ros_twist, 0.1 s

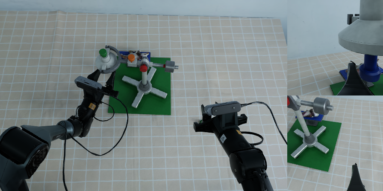R 297 -241 231, 80 17 -58, 20 -98 0, 37. L 461 91 147, 94 -35 2, -35 -94 0, 42. Camera 32 -47 927, 40 1 -92, 3 -100 0

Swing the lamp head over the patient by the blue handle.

right_twist: {linear: {x: 0.000, y: 0.000, z: 0.000}, angular: {x: 0.00, y: 0.00, z: 0.00}}
right_gripper: {position: 0.038}
left_twist: {linear: {x: 0.025, y: -0.006, z: 0.001}, angular: {x: 0.00, y: 0.00, z: 0.00}}
left_gripper: {position: 0.042}
